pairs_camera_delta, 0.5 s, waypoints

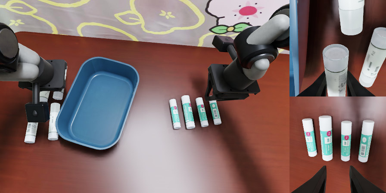R 166 0 554, -25 43 87, 96 1 27, 28. L -226 -33 603, 5 21 98, -100 0 5, 23. Camera 601, 5 -41 -91

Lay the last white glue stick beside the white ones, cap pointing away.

R: position x=-1 y=-2 z=+0 rotation rx=+0.3 ry=-0.3 rz=+0.2 | L: position x=-8 y=-3 z=+6 rotation rx=-1.5 ry=+2.9 rz=-8.6 grip=-7
